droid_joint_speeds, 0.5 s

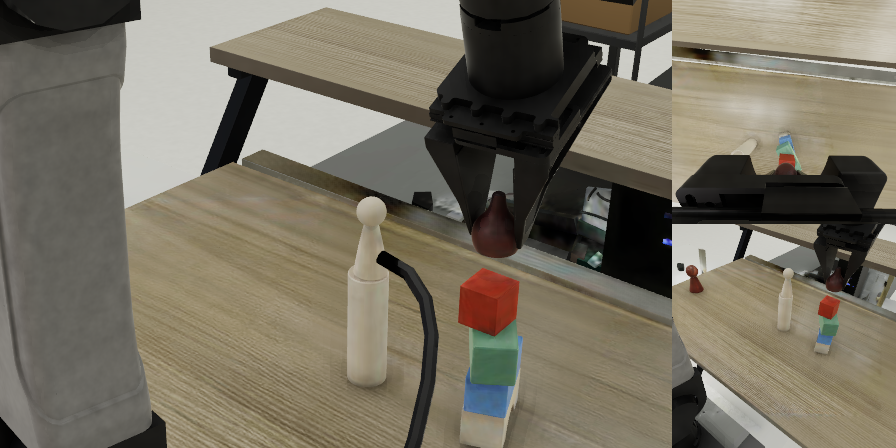R joints -11 92 82 -61 -6 -15, 316 -53 157, 34 3 -94, 10 -99 0, 28. Camera -209 -357 472, 68 57 -47, 64 -77 0

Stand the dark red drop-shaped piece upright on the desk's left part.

[0.01, 0.00, 0.01, -0.01, 0.00, 0.00, 1.00]
